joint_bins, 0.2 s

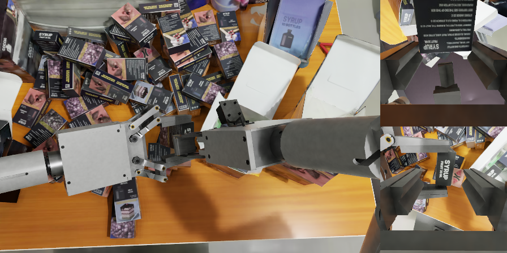R joints 139 -95 -81 -95 19 119 17, 470 -107 248, 24 40 -89, 24 -91 -34, 47. L joints 55 91 -50 -83 -44 37 -134, 481 -90 218, 27 -89 -38, 90 9 43, 53. Camera 353 -82 728, 28 -3 -96, -2 -100 2

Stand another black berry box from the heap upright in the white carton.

128 128 128 128 128 128 128 168 148 140 118 126 145 107 120 157
